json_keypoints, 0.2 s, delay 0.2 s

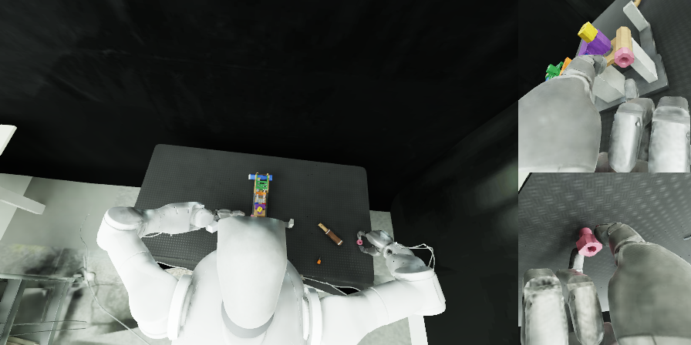R 310 -502 22, -1 26 -97, -100 -2 1, 25, tips -42 -80 196, -39 -111 195, -21 -77 97, -3 -80 91, 17 -87 79. L 356 70 107, 3 -100 -3, -4 3 -100, 33, tips -46 80 195, -43 119 195, -20 80 100, 0 82 92, 19 85 84. Camera 52 -12 1242, 43 2 -90, 10 -99 2
{"right": {"points": [311.5, -533.2, 137.9, 332.3, -501.4, 21.8, 287.3, -502.1, 22.3], "thumb": [-41.9, -79.9, 195.7], "index": [-38.7, -111.1, 194.9], "middle": [-21.3, -76.7, 97.2], "ring": [-2.9, -80.1, 91.4], "little": [17.1, -86.7, 79.3]}, "left": {"points": [351.8, 189.5, 110.7, 354.8, 70.4, 80.5, 357.0, 68.8, 133.5], "thumb": [-45.8, 79.5, 195.5], "index": [-42.9, 119.4, 195.4], "middle": [-20.3, 79.6, 100.4], "ring": [-0.1, 81.9, 91.5], "little": [19.0, 85.3, 84.0]}}

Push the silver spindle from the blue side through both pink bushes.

{"right": {"points": [312.1, -531.8, 137.7, 320.4, -500.6, 21.7, 300.4, -501.0, 21.9], "thumb": [-40.5, -82.7, 194.3], "index": [-37.8, -108.6, 193.9], "middle": [-21.4, -76.8, 97.0]}, "left": {"points": [352.1, 189.4, 110.8, 354.9, 70.3, 79.6, 357.3, 68.7, 134.7], "thumb": [-45.7, 79.9, 195.3], "index": [-42.7, 118.7, 195.2], "ring": [0.0, 81.9, 91.6], "little": [18.9, 85.4, 83.9]}}
